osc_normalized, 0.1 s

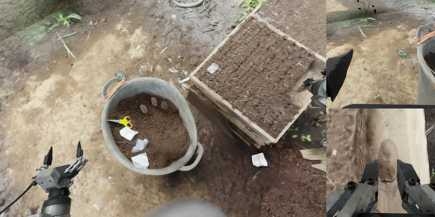R 415 -838 370, 26 -62 -74, -93 -35 -3, 20. L 544 214 443, 96 -14 -25, -15 -99 -2, 92. Camera 349 -78 992, 33 -14 -94, -38 -93 0

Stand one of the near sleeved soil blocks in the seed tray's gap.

[0.004, -0.009, -0.023, -0.001, -0.004, -0.002, 1.00, 0.000, 0.000, 0.000, 0.000, 0.000, 0.000, -1.00]
